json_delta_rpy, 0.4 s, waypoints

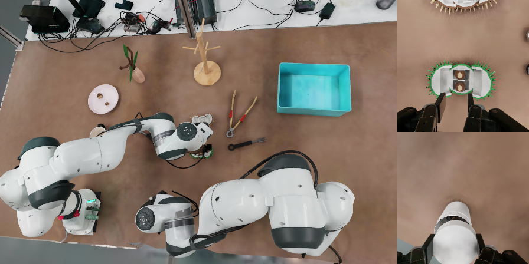R -42 16 118, -3 -2 -100, 65 -76 0, 60. L 264 -74 93, 1 1 -100, 5 -100 0, 34. Camera 31 -244 1247, 27 15 -95, 4 -99 -14

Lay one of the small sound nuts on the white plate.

{"right": {"position": {"x": -0.5, "y": 6.8, "z": 5.5}, "rotation": {"roll": 0.5, "pitch": 0.1, "yaw": 0.2}, "grip": 0.23}, "left": {"position": {"x": 3.3, "y": -4.0, "z": -6.1}, "rotation": {"roll": -0.1, "pitch": 0.5, "yaw": -0.5}, "grip": 0.38}}
